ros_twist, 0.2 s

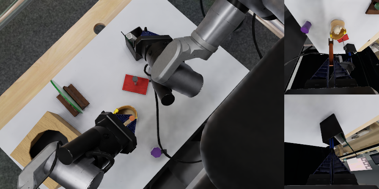R 401 -202 121, 60 -29 -74, 63 75 21, 6. L 239 35 193, -2 -54 -84, 100 -3 0, 15. Camera 176 60 995, 11 -12 -99, -74 -68 0

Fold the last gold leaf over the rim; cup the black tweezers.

right_twist: {linear: {x: -0.001, y: 0.012, z: -0.031}, angular: {x: 0.00, y: 0.00, z: 0.00}}
right_gripper: {position: 0.000}
left_twist: {linear: {x: 0.000, y: 0.000, z: 0.000}, angular: {x: 0.00, y: 0.00, z: 0.00}}
left_gripper: {position: 0.000}
